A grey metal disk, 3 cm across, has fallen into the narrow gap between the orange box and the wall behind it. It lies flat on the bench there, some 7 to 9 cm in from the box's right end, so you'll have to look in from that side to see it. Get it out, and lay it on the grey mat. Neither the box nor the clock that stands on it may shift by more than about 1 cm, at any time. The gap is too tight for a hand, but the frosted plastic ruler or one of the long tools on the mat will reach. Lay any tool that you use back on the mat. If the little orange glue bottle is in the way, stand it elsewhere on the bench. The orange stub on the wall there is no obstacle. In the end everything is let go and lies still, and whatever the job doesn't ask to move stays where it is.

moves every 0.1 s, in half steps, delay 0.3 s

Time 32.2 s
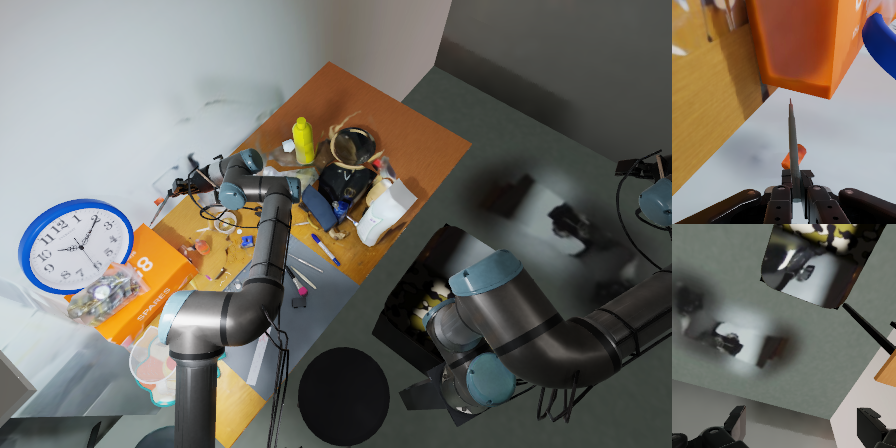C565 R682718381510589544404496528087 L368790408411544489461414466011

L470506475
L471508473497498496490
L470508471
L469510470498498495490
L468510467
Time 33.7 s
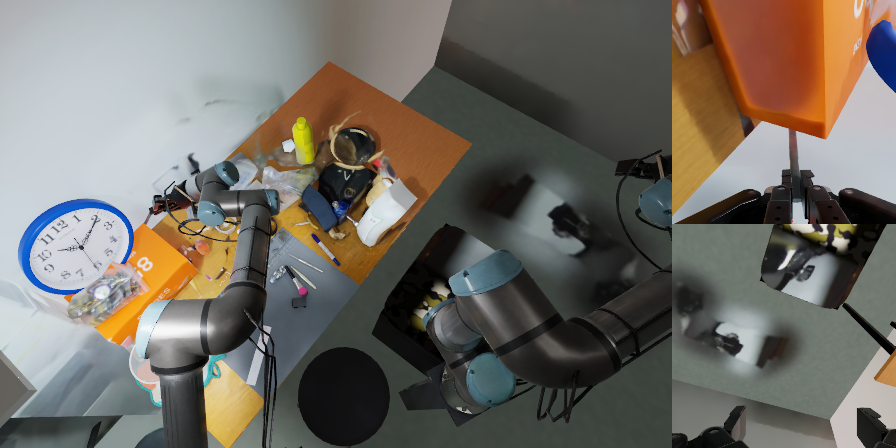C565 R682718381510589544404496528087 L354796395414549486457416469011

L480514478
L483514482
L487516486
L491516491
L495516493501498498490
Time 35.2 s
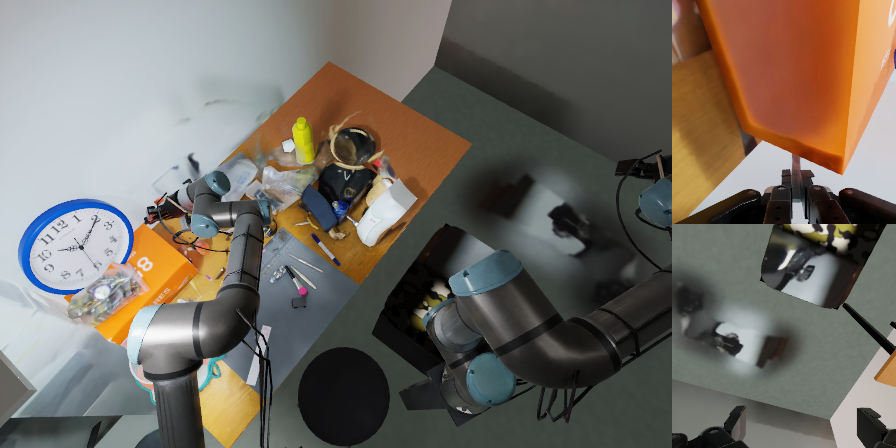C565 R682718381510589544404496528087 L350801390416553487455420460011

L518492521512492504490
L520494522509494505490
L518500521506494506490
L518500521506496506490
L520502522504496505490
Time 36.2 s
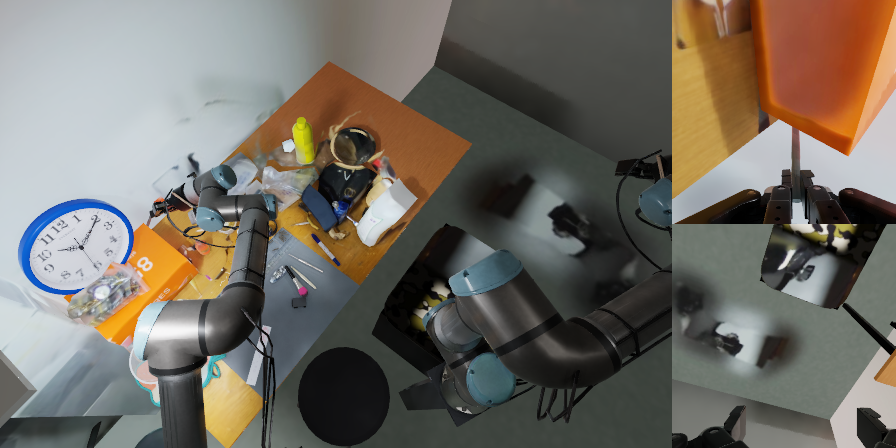C565 R682718381510589544404496528087 L354799396415552488460424449011

L521502520
L521502520
L520502522502502501490
L520502522
L520502522
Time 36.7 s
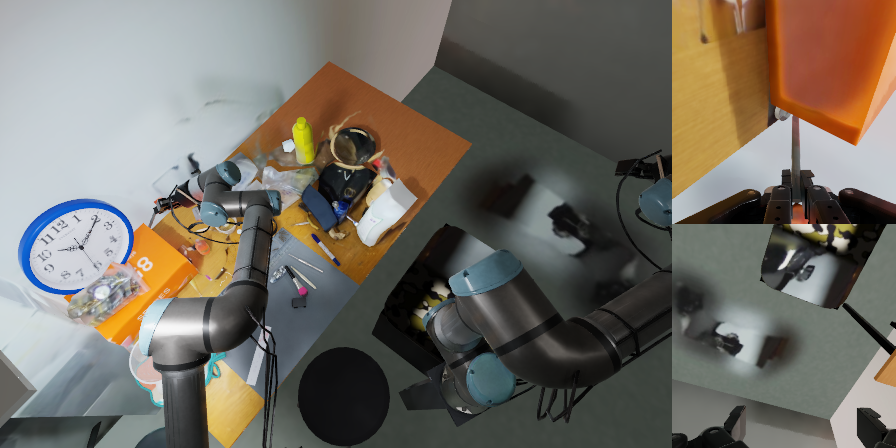C565 R682718381510589544404496528087 L357799399415552488461424449011

L520502522
L520502522
L520502522
L520502522
L520502522
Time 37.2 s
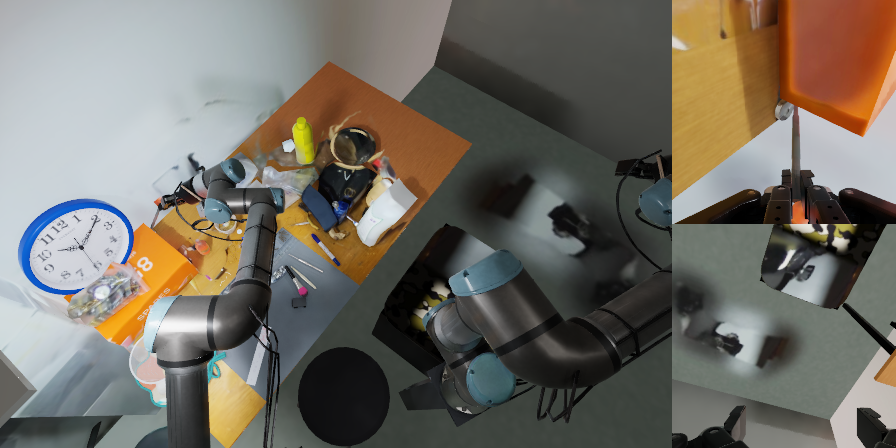C565 R682718381510589544404496528087 L360799402415551489461424449011

L520502522
L520502522500502500490
L520502522
L518502521
L518502521
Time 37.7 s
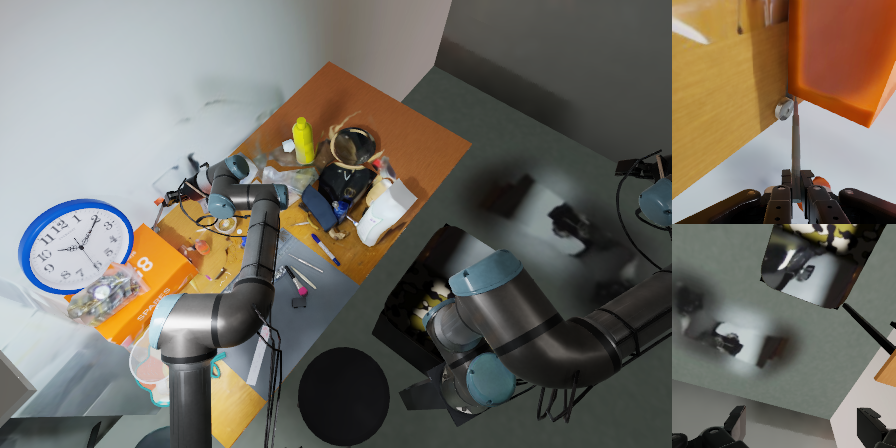C565 R682718381510589544404496528087 L362799406415551489461424449011

L519502519
L521502520
L521502520
L520502522
L520502522498502499490
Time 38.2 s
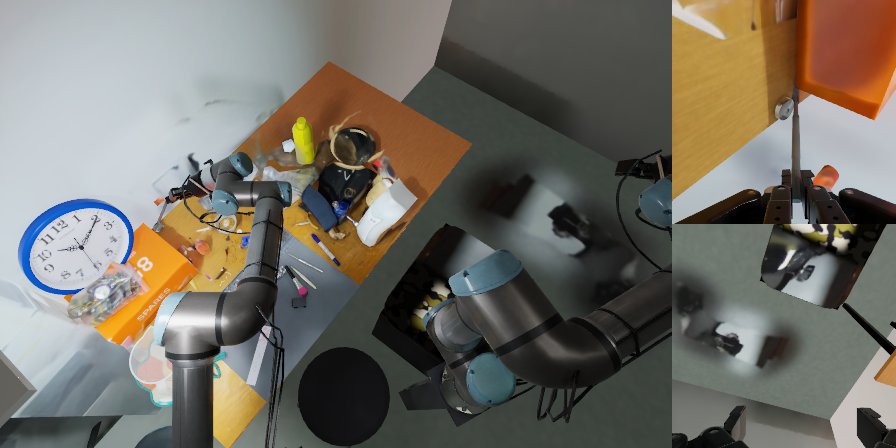C565 R682718381510589544404496528087 L365799409415551489461424449011

L520502522
L521492511496512498490
L521484502495522497490
L520482497495522497490
L519470490494528499490
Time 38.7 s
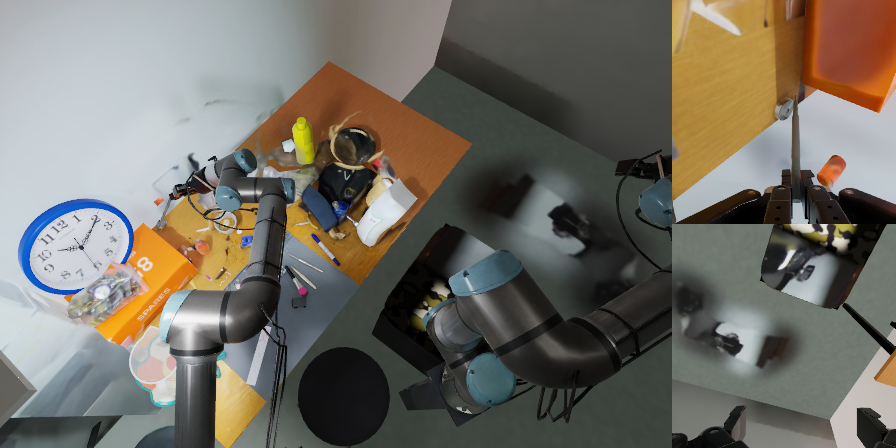C565 R682718381510589544404496528087 L367799412415551490460423450011

L517464484494530499490
L517462482492534498490
L514464482492532498490
L510472485494524499490
L507482490496516498490
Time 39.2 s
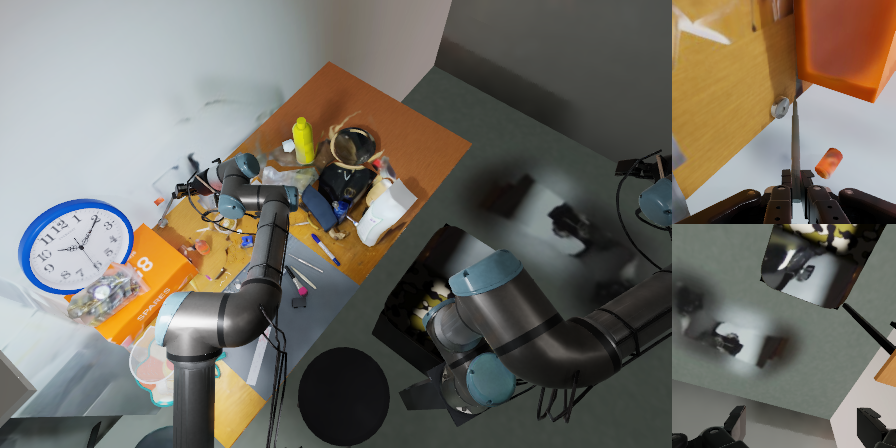C565 R682718381510589544404496528087 L370796411415552499453422458011

L506488494498508499490
L504492497
L503494499
L503496499
L502496501
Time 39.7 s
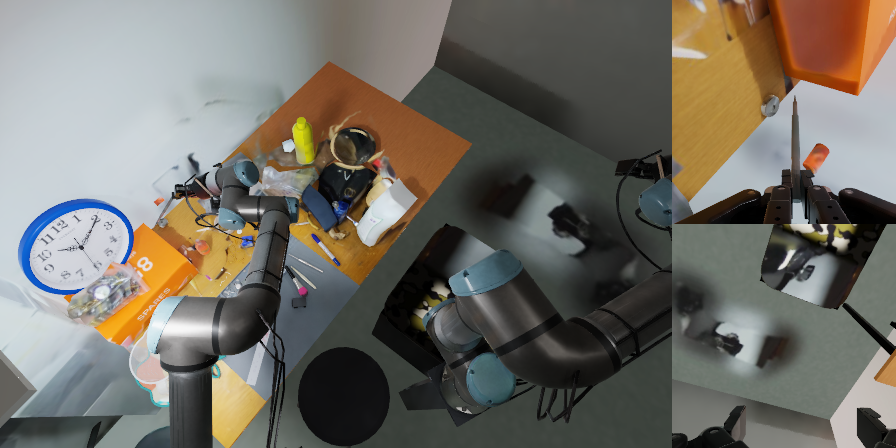C565 R682718381510589544404496528087 L371793409415553506449422466011

hold
hold
hold
hold
hold
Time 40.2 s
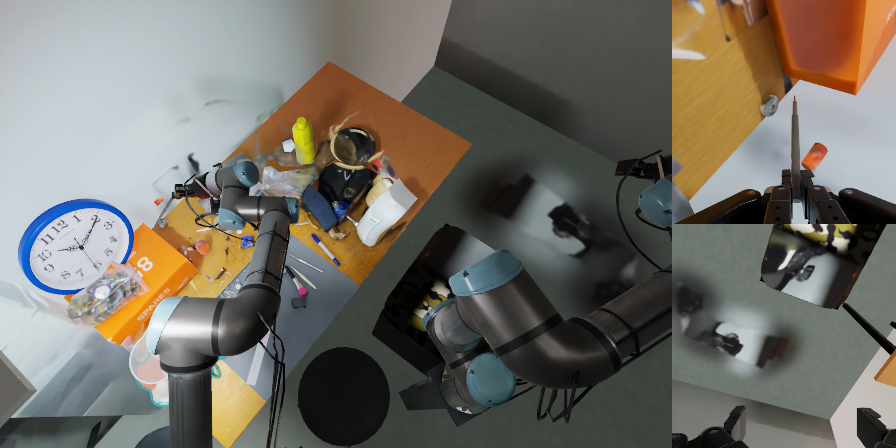C565 R682718381510589544404496528087 L371793409415553507448422466011

L503508495504516500490
L504514488508532498490
L505522487508538498490
L504526484508540498490
L501524485505530498490
L501522489503520499490
L499518493503510499490
L500518496
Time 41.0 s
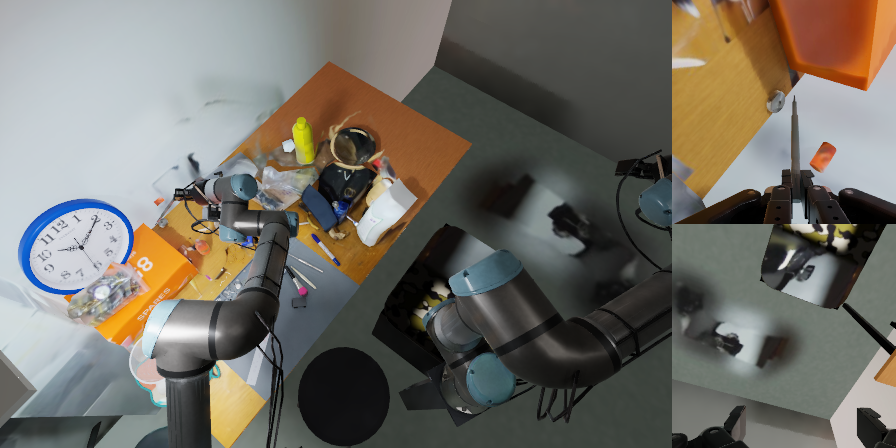C565 R682718381510589544404496528087 L372795408418554522442424471011

L503516499
L504514500
L508516502
L512514504
L517512507
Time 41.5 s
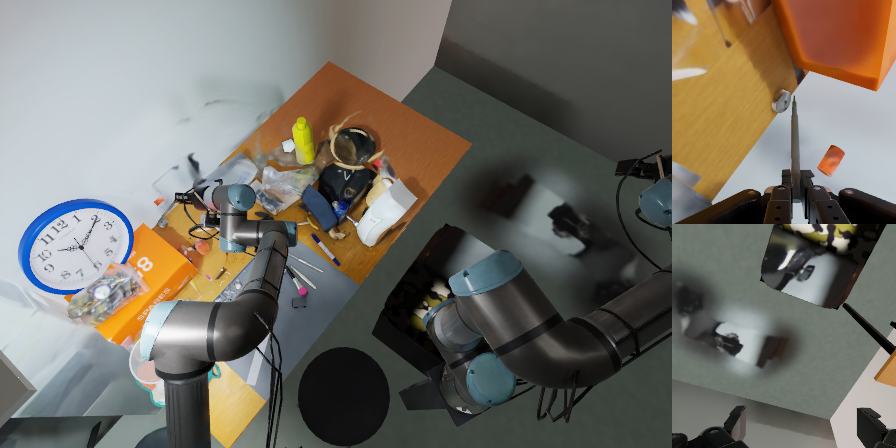C565 R682718381510589544404496528087 L373797407420553526441424473011

L519510508
L519508510
L521506511
L521506511
L522506510
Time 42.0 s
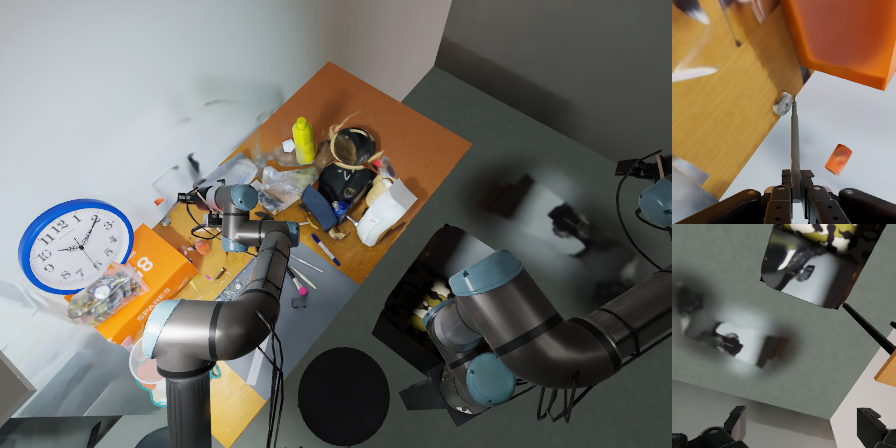C565 R682718381510589544404496528087 L375798408420554526441424473011

L522506510
L522506510
L522506510
L522506510
L520496509495504502490
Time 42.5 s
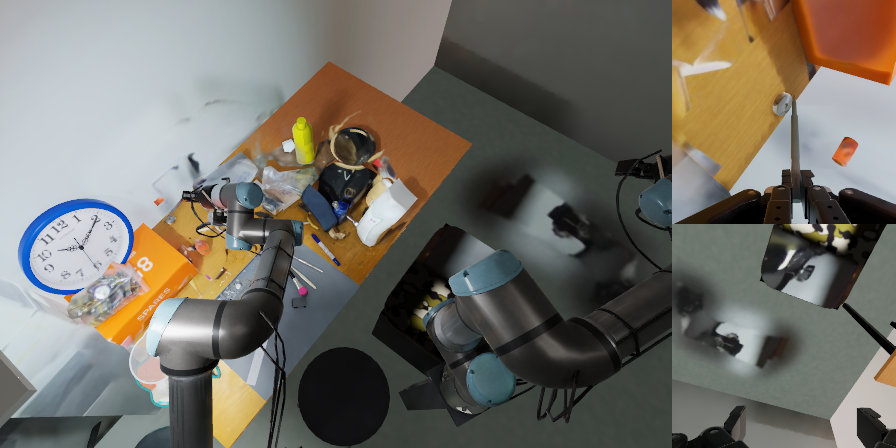C565 R682718381510589544404496528087 L378798410420554526441424473011

L520484506491506504490
L516480504490508506490
L514468503487508507490
L511460501487510507490
L509456500486510509490
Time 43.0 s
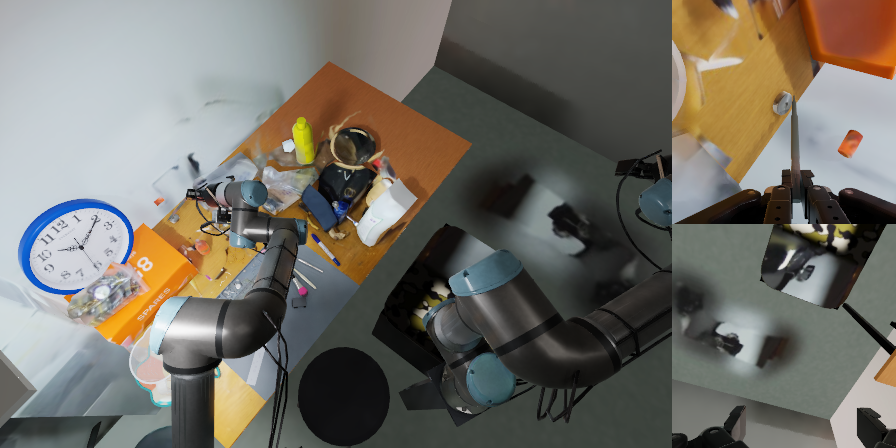C565 R682718381510589544404496528087 L381798411420554526441423475011

L507452499486512509490
L508452498484512509490
L508452498484512509490
L506460497486510509490
L505472496490508506490
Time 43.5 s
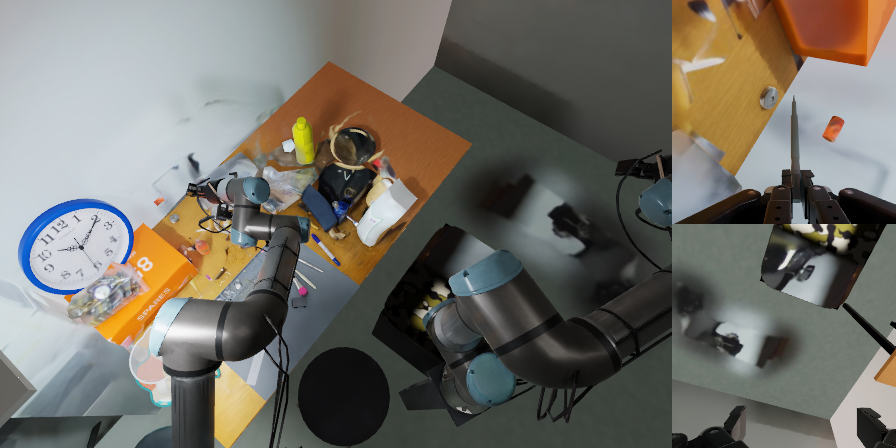C565 R682718381510589544404496528087 L383791412419552527443420484011

L502482496494504503490
L501492498
L499496497
hold
hold
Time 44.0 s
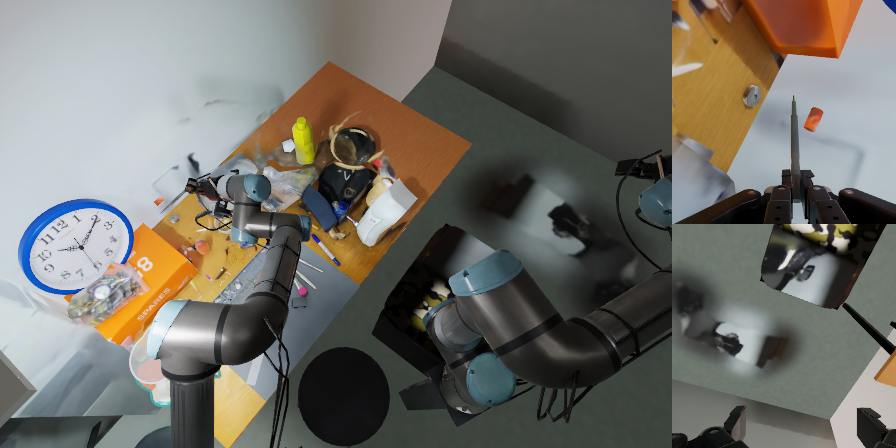C565 R682718381510589544404496528087 L384786411419551528445417490011

hold
hold
hold
hold
L514504499496504500490
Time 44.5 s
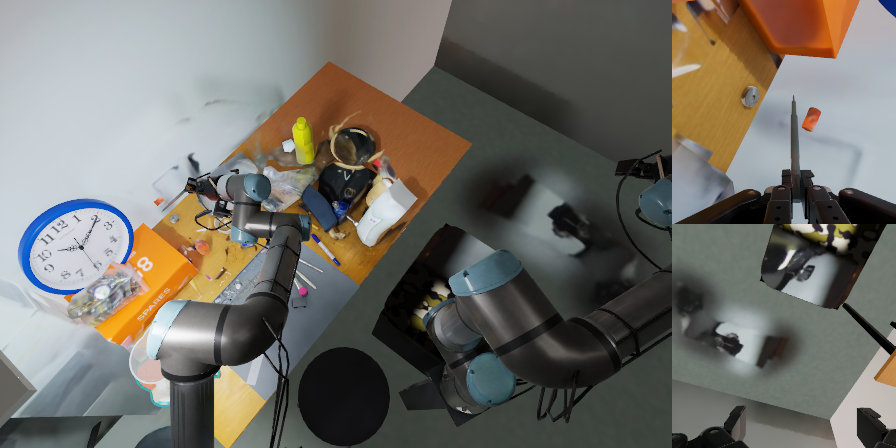C565 R682718381510589544404496528087 L384786411418551527445417491011

L552508496485514503490
L611518492468528505490
L680528478450546509490
L745540459431564515490
L707534461441556514490
L742540437429568519490
L767546407416580525490
L718538419432566520490
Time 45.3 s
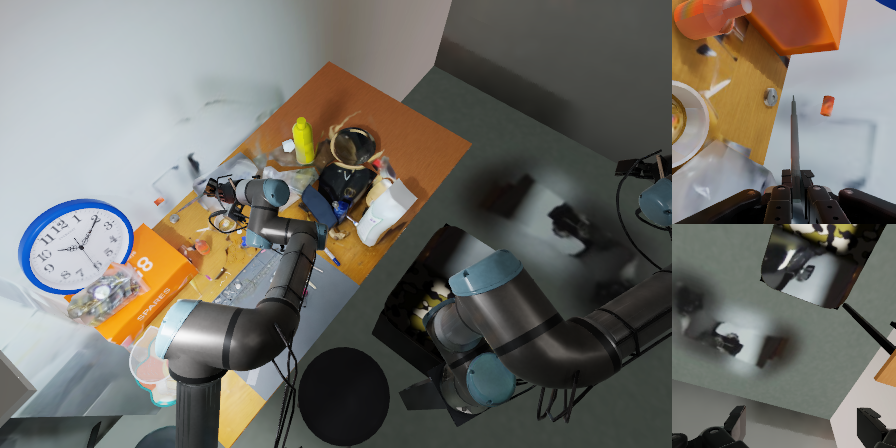C565 R682718381510589544404496528087 L406790408422554532450416521011

L743544385420578527490
L676532408441558521490
L700538376428570529490
L714544342419582536490
L673536368434568530490
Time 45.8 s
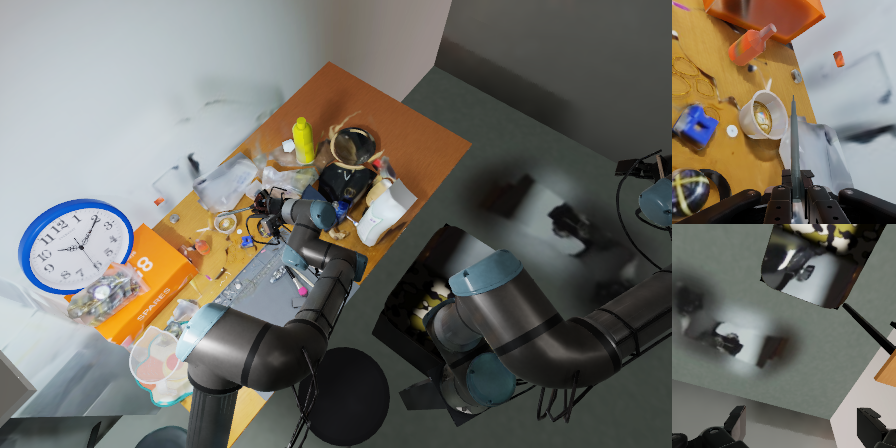C565 R682718381510589544404496528087 L441796396428559538476429566011

L676538340426578537490
L662538324424580541490
L653538312422584544490
L632536312425582544490
L603530333435570540490
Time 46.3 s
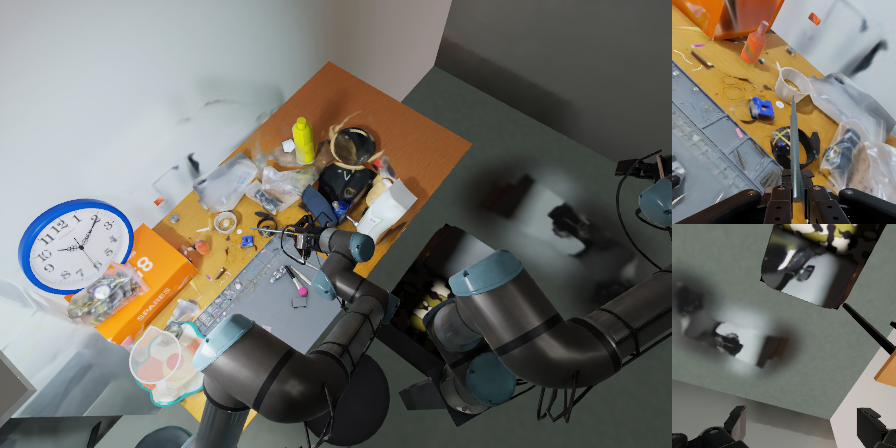C565 R682718381510589544404496528087 L466801377433562541511454588011

L571524372452554531490
L543516416469536520490
L524510451483520511490
L513504475490510506490
L507502488496504503490
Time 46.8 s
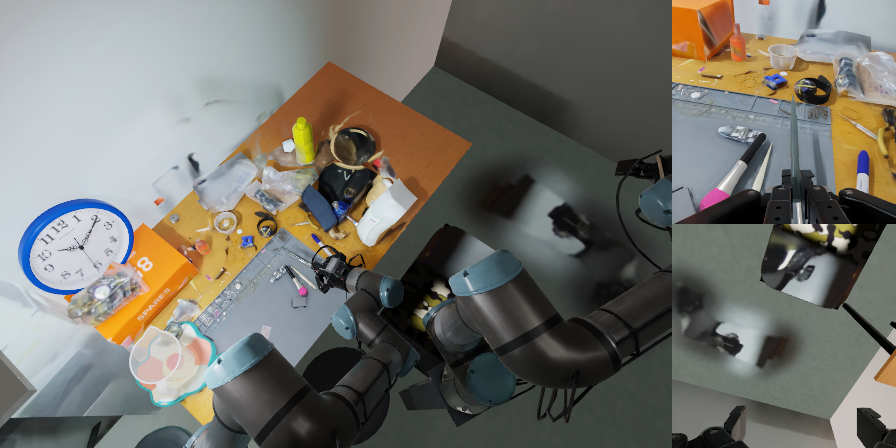C565 R682718381510589544404496528087 L486806350436563544553495584011

L503502495
L504502497
hold
hold
hold
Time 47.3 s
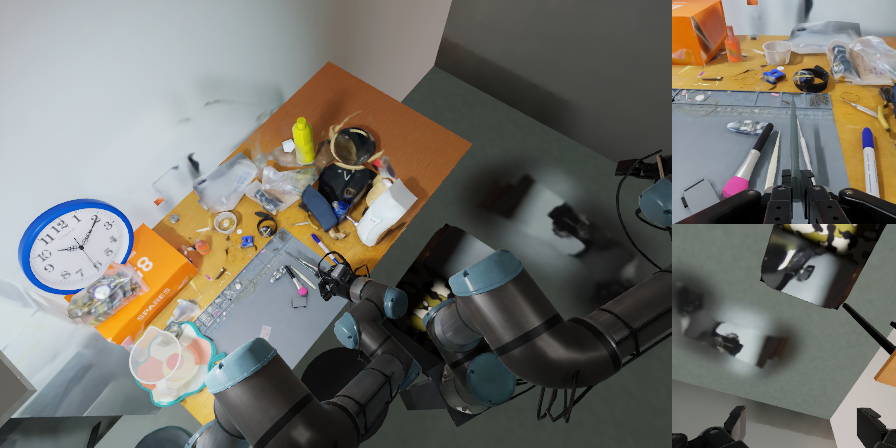C565 R682718381510589544404496528087 L487806347437563544557500582011

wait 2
L499512502
L499524502
L499534502
L500542500
L498546499
L498542499
L498536499
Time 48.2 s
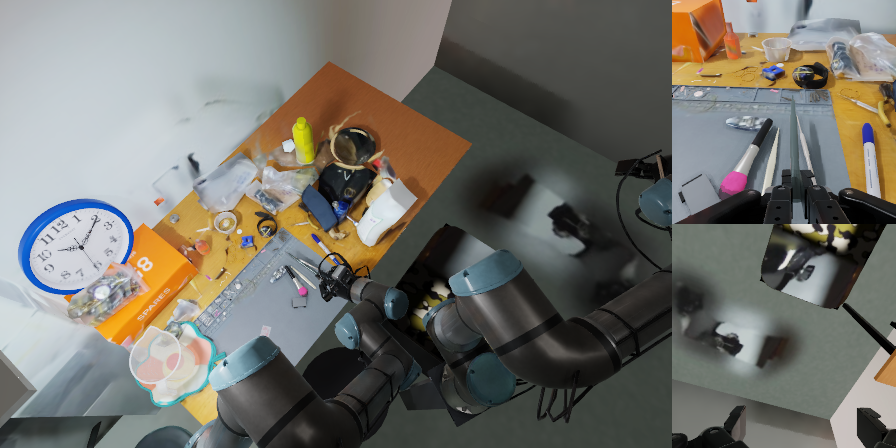C565 R682718381510589544404496528087 L488809347437563545557499582011

L498530499
L498524499
L498518499
L498512499
L498510499
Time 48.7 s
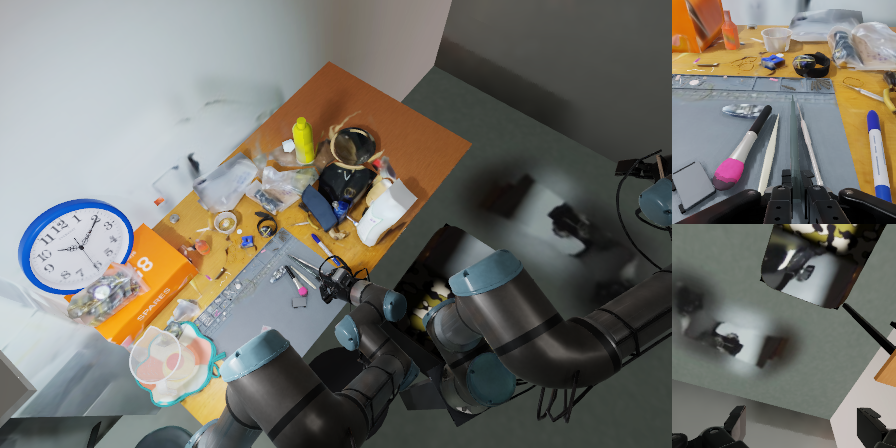C565 R682718381510589544404496528087 L488815347437563544557499582011

L500506500500500500514
L500504500500500500510
L500502500500500500510
L500502500500500500510
L500500500500500500508
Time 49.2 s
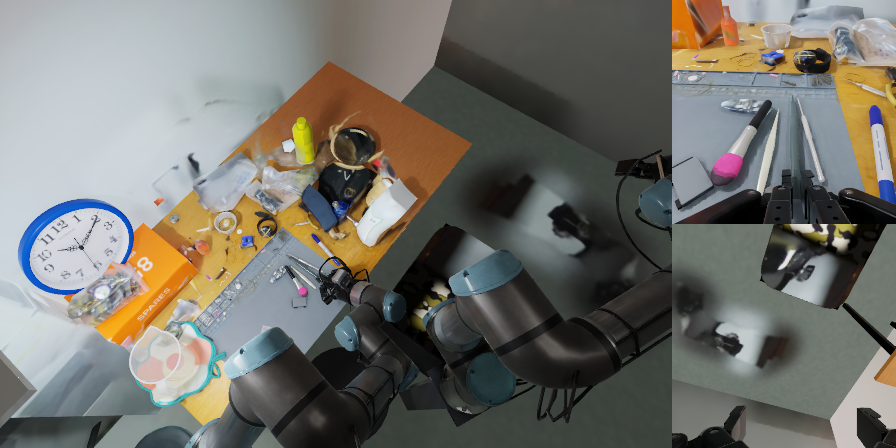C565 R682718381510589544404496528087 L487816347437563544557499582011

hold
hold
hold
hold
hold
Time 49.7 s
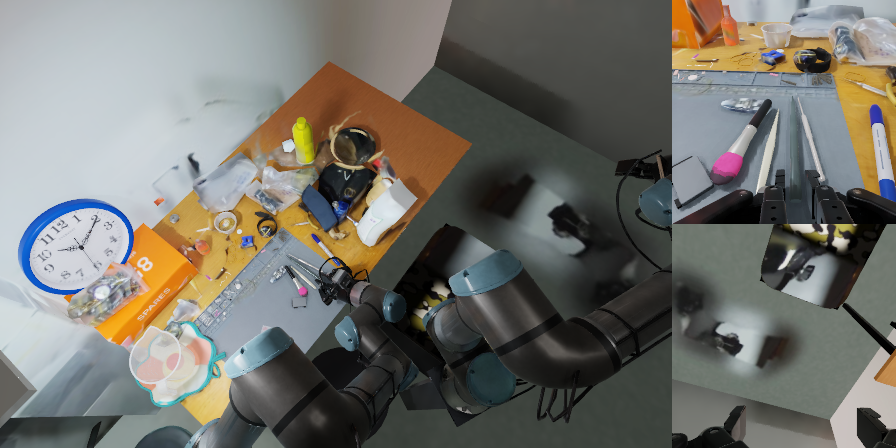C565 R682718381510589544404496528087 L487816347437563544557500582021

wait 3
L500488500
L500476500
L500464500
L500456500
L500462500
L500460500500500500526
L502458501500500500526
L501454503500500500526
L501452503500500500526
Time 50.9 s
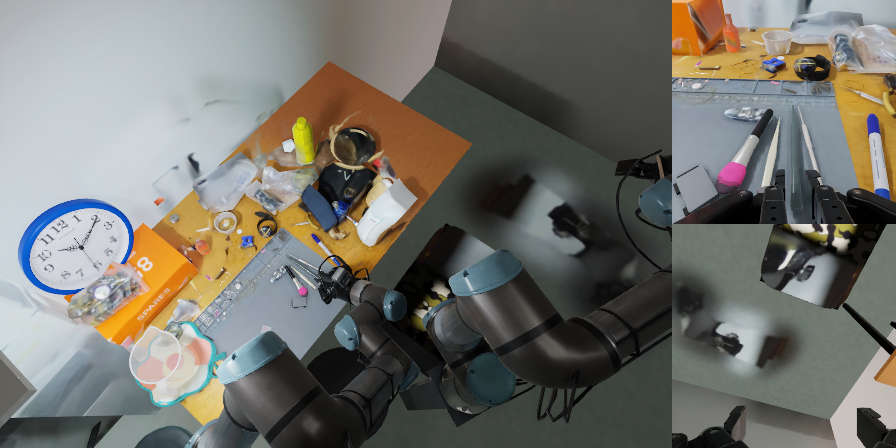C565 R682718381510589544404496528087 L487811347436563544557500582021

L501450503500500500517
L502452501
L500462500
L500474500
L500484500
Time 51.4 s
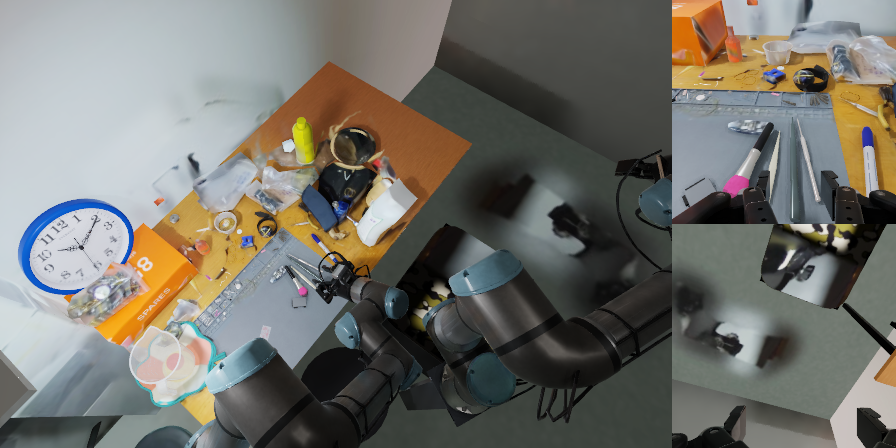C565 R682718381510589544404496528087 L487805347436563544557500582047

L502492501
L502496501
hold
hold
hold
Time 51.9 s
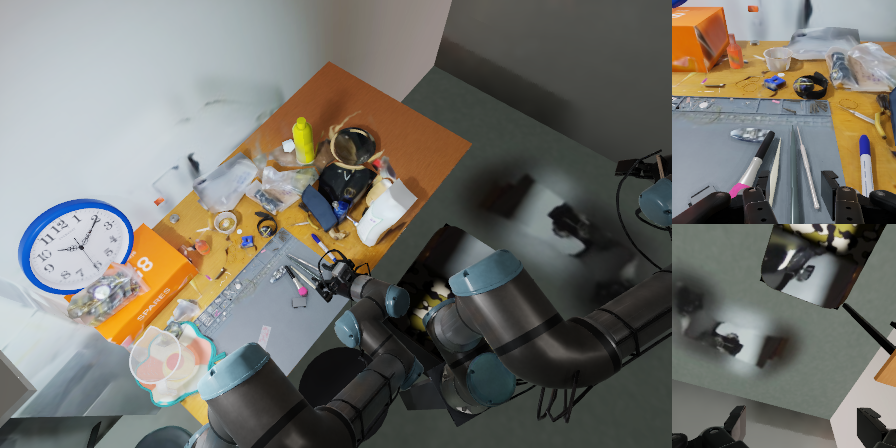C565 R682718381510589544404496528087 L487802347436563544557500582047

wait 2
L494502508498500499500
L477504526495496497500
L449506557489492494500
L411510591483488489500
L368512627478484486500
L321512656475482480500
L347510629480486482500
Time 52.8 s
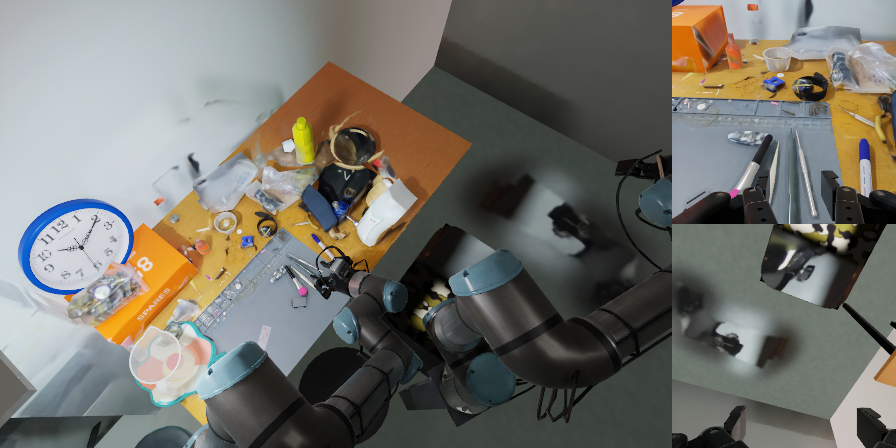C565 R682718381510589544404496528087 L484802351437565541555501583047

L308508642481488481500
L265504651483488477500
L302502619487492482500
L253500626488492480500
L311500590492494485500
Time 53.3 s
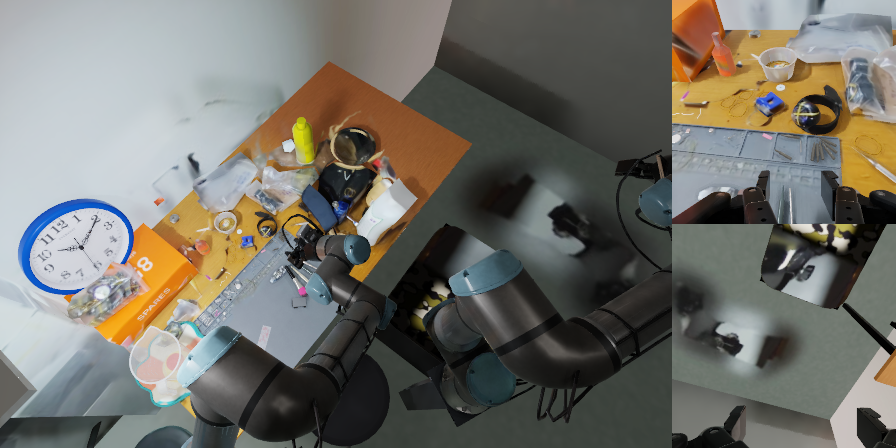C565 R682718381510589544404496528087 L460803372441575528549506587047

L260496596495496484500
L214492594498496483500
L259492573499498486500
L222488566500498487500
L294490542502500492500
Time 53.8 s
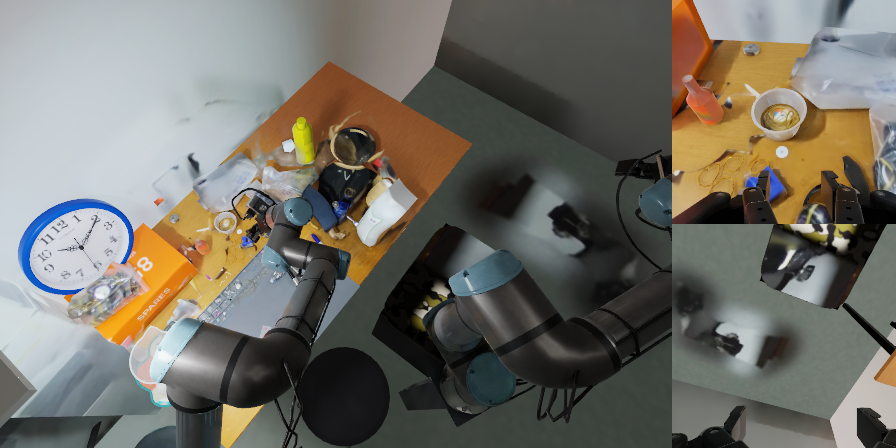C565 R682718381510589544404496528087 L430803388447581523546506588047

L268488535504500493500
L262486525504502493500
L265486515505502496500
L303488508
L363492501
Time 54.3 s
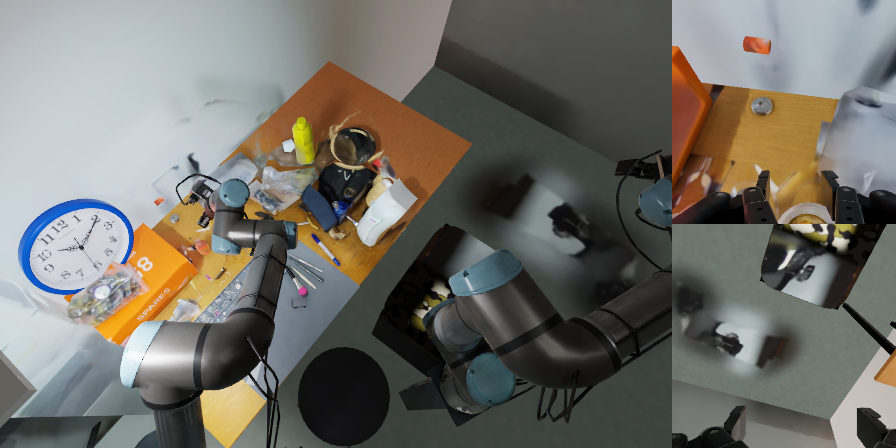C565 R682718381510589544404496528087 L390800398452585523546502589047

L417496499
L455500499
L478502499
L489502499
L496502500
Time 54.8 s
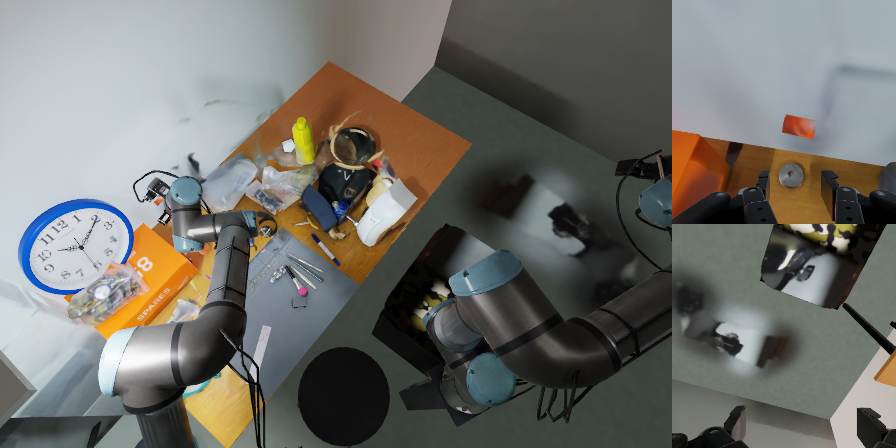C565 R682718381510589544404496528087 L367798399453585525547500588047

hold
hold
hold
hold
hold
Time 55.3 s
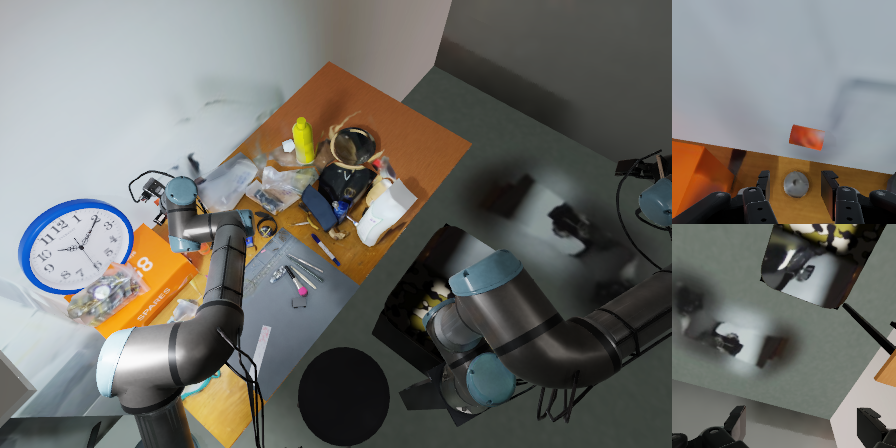C565 R682718381510589544404496528087 L365799399453585525547500588047

L501512503
L498524504
L493536505
L492542507
L489544508
L488542510
L489540508
L490532506
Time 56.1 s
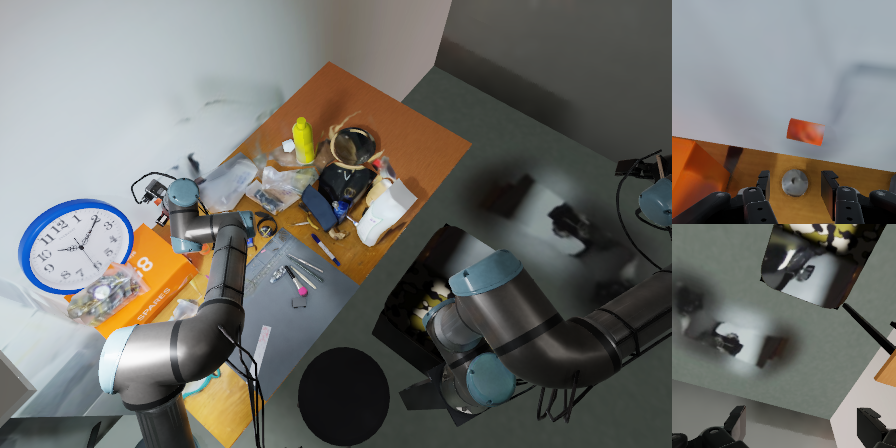C565 R682718381510589544404496528087 L365803399453585524547500588047

L493530505
L493528505
L493528505
L494526503
L494524503
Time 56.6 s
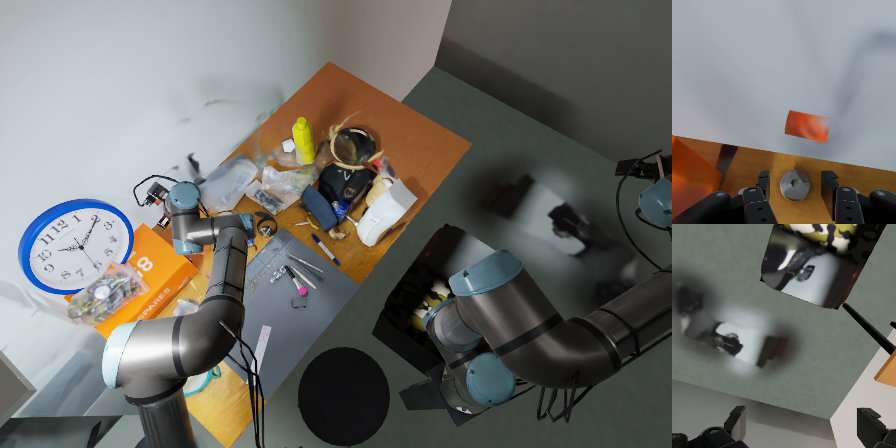C565 R682718381510589544404496528087 L364809400453585524547500588047

L494522503
L494520503
L494518503
L495516502
L495514502
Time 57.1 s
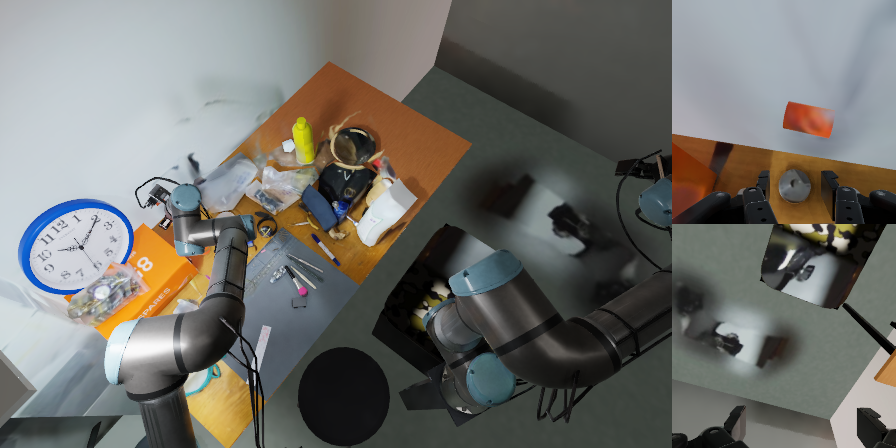C565 R682718381510589544404496528087 L363812401453585524547500588047

L495514502
L495512502
L496512503
L497510501
L497508501
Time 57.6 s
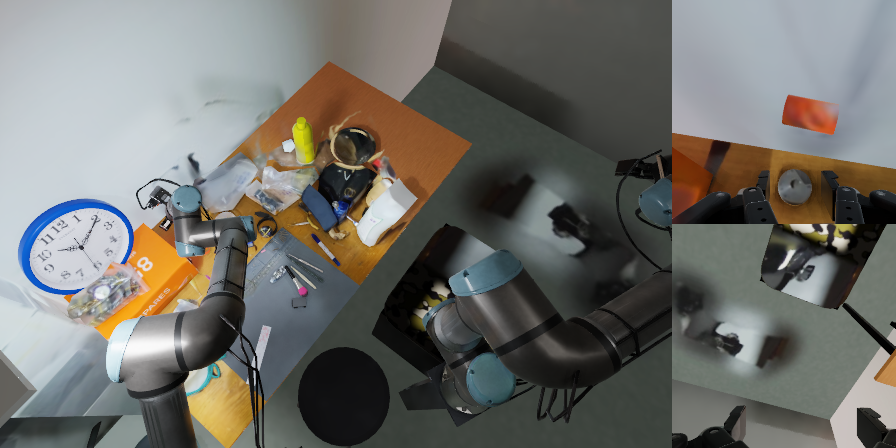C565 R682718381510589544404496528087 L363815401453585524547500588047

L497508501
L497508501
L496508500
L495508502
L495508502
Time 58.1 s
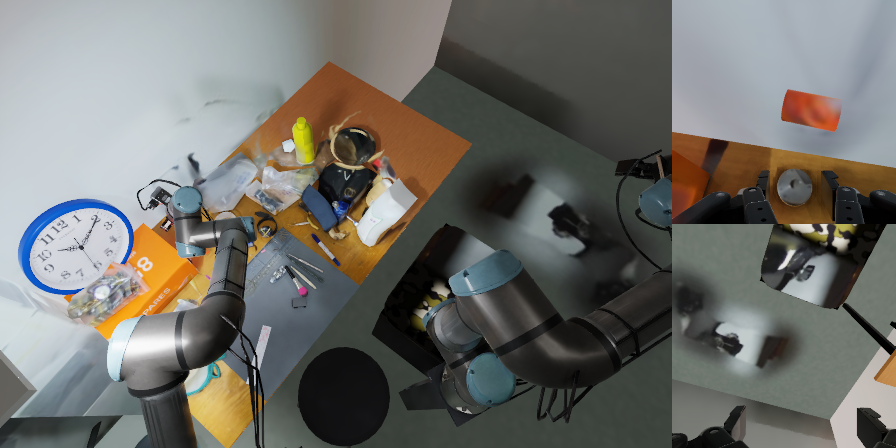C565 R682718381510589544404496528087 L363816401453585524547500588047

L496508503
L496508503
L497508501
L497506501
L497504501
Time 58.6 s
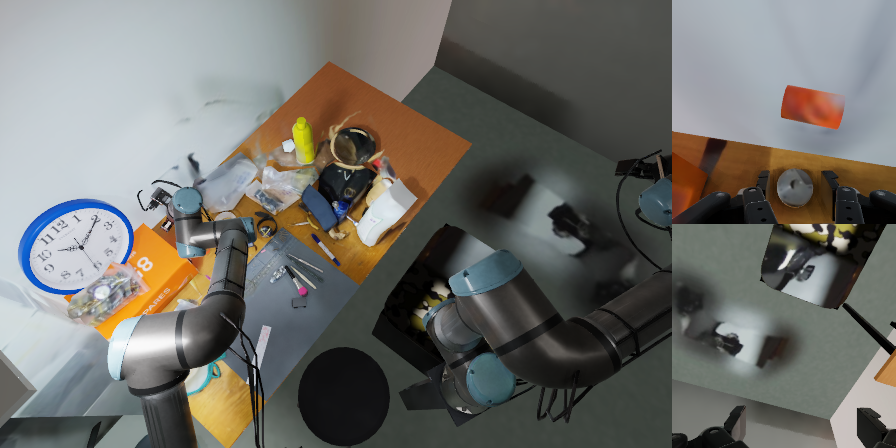C565 R682718381510589544404496528087 L363817402453585524547500588047

hold
hold
hold
hold
L498500499500500500460
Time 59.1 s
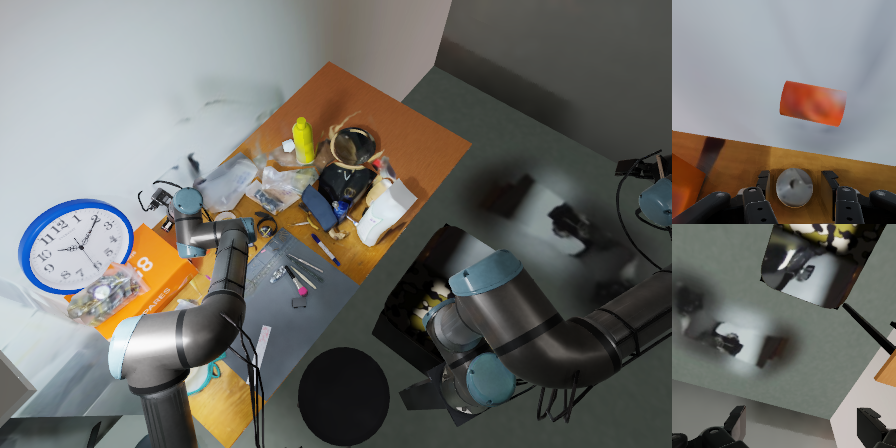C565 R682718381510589544404496528087 L363818402453585524547500588047

L498500499500500500460
L498500499500500500460
hold
L500500500500500500463
L500500500500500500469
L500500500500500500469
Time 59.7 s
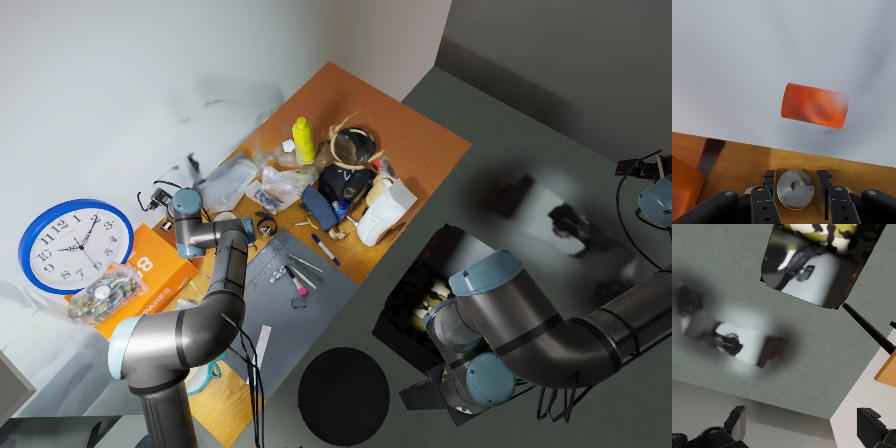C565 R682718381510589544404496528087 L362818402453585525547500588031

L500500500500500500469
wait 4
L503488499
L505476498
L506464497
L509454496
L510450494
L510448494
L510448494
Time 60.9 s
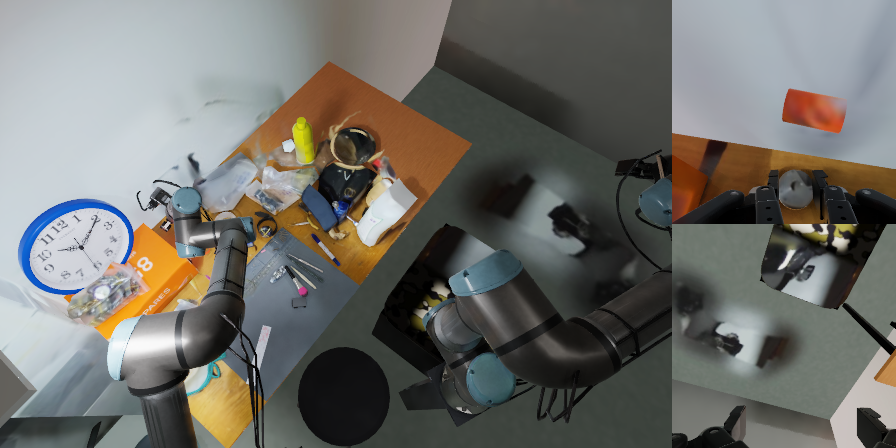C565 R682718381510589544404496528087 L362816402453585525547500588031

L510448494
L507460495
L506458497
L506458497
L507454495
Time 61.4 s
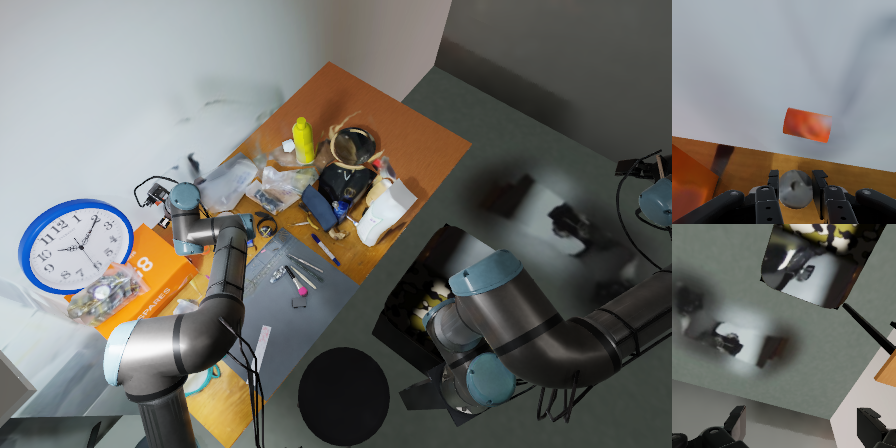C565 R682718381510589544404496528087 L364809401453585525547500588031

L509450496
L509448496
L510448494
L510448494
L510448494
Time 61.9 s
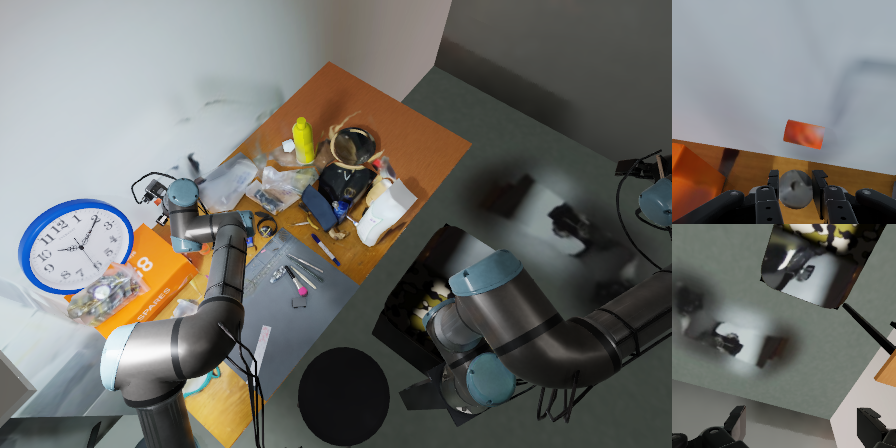C565 R682718381510589544404496528087 L365803400453585525547500588031

L507460495
L506470497
L504482497
L503488499
L503492499
